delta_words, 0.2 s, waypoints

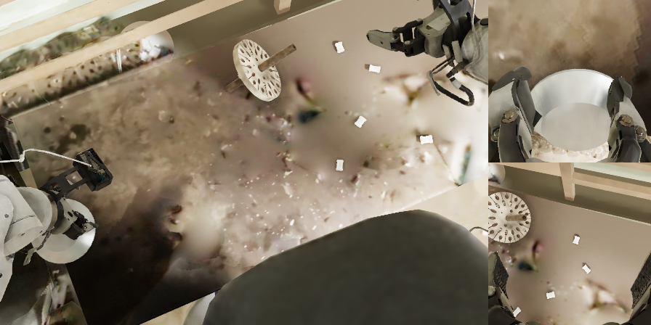R 237 722 375, -51 59 62, 79 4 61, 120. L -313 959 90, 14 98 13, 62 1 -78, 69. Camera 981, 0 98 19, 100 0 0

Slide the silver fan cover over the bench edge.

L left 2 up 20 near 1 ccw 2 tipright 2 close 1
